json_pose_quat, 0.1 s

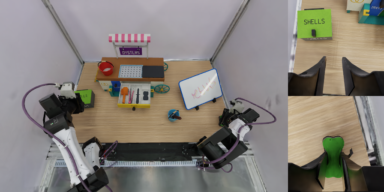R 169 -482 48, 59 -20 -78, -32 -95 0, 27. L 212 374 239, 83 6 -56, 6 -100 -1, 30. Camera -116 13 863, 51 2 -86, -1 -100 -2
{"right": {"position": [0.169, -0.482, 0.048], "rotation": [0.054, 0.932, -0.150, 0.326], "gripper": 0.027}, "left": {"position": [0.212, 0.374, 0.239], "rotation": [0.020, -0.881, -0.024, -0.471], "gripper": 0.030}}

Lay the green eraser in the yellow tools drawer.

{"right": {"position": [0.171, -0.482, 0.061], "rotation": [0.053, 0.930, -0.148, 0.333], "gripper": 0.000}, "left": {"rotation": [0.019, -0.881, -0.023, -0.472]}}
